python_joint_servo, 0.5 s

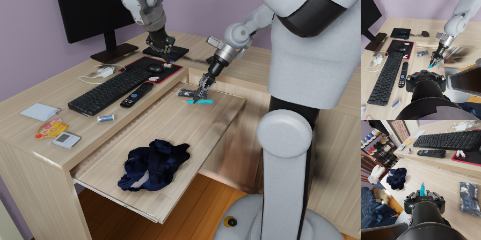R joints -19 27 -60 116 87 -23 13, 365 -85 84, 31 56 -77, 54 -77 -34, 24. L joints -55 -56 108 -106 -86 24 26, 427 2 271, 5 -50 -86, -100 -9 0, 1. Camera -43 769 668, 39 -71 -58, -88 -48 0
right.servo_j([-0.332, 0.463, -1.049, 2.022, 1.513, -0.407, 0.223])
right.gripper.move(0.024)
left.servo_j([-0.961, -0.976, 1.887, -1.858, -1.492, 0.415, 0.450])
left.gripper.move(0.001)

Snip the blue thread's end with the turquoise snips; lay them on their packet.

right.servo_j([-0.389, 0.432, -1.090, 1.998, 1.434, -0.329, 0.189])
right.gripper.move(0.018)
left.servo_j([-0.965, -0.984, 1.919, -1.884, -1.541, 0.409, 0.370])
left.gripper.move(0.000)
